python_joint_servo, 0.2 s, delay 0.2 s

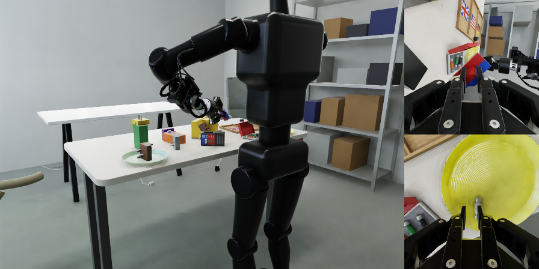R joints 94 -40 -59 89 -6 16 -18, 286 -350 51, 0 0 -100, -46 -89 0, 22. L joints -43 38 0 -95 37 -10 -16, 292 18 152, 27 -90 -34, 10 -33 94, 19. Camera -728 878 369, 79 -57 -23, -59 -81 0
right.servo_j([1.641, -0.702, -1.037, 1.558, -0.103, 0.271, -0.322])
right.gripper.move(0.022)
left.servo_j([-0.750, 0.662, 0.006, -1.655, 0.641, -0.176, -0.274])
left.gripper.move(0.019)

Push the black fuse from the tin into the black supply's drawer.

right.servo_j([1.705, -0.488, -0.918, 1.632, 0.010, 0.179, -0.449])
right.gripper.move(0.023)
left.gripper.move(0.000)
